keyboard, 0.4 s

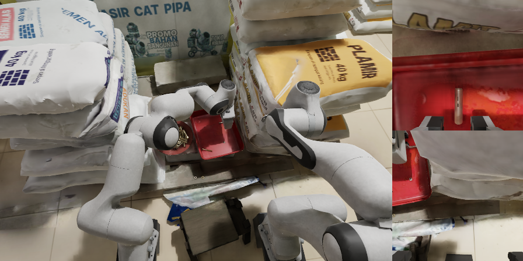R 337 879 502, -2 100 1, 100 2 7, 78. L 130 1145 741, -1 100 0, 19 0 -98, 22. Camera 1302, -2 87 50, 100 2 0

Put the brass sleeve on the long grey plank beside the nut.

L> a3 f30 s3 e1 z6
